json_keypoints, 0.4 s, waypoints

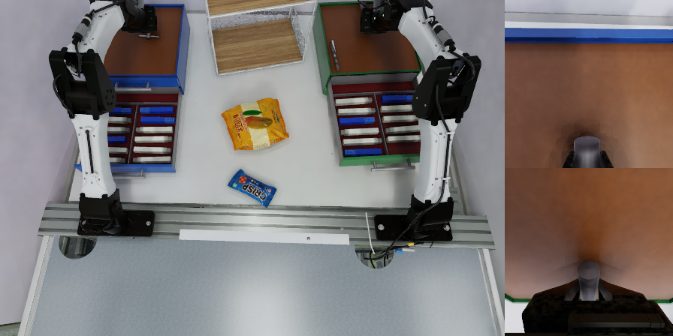R 622 -322 121, 62 3 -79, -6 100 -1, 21. L 607 367 123, 56 -3 -83, -1 -100 3, 18. Camera -162 28 898, 35 1 -94, 1 -100 0
{"right": {"points": [547.8, -325.7, 215.9, 623.1, -342.0, 121.6, 620.5, -301.5, 121.3]}, "left": {"points": [540.0, 371.4, 222.7, 606.6, 348.8, 123.6, 607.0, 386.2, 122.5]}}

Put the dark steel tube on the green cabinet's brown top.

{"right": {"points": [545.1, -323.9, 217.0, 620.7, -334.0, 123.2, 618.7, -305.1, 122.9]}, "left": {"points": [539.4, 370.6, 221.7, 607.8, 359.1, 123.1, 607.5, 383.1, 123.0]}}
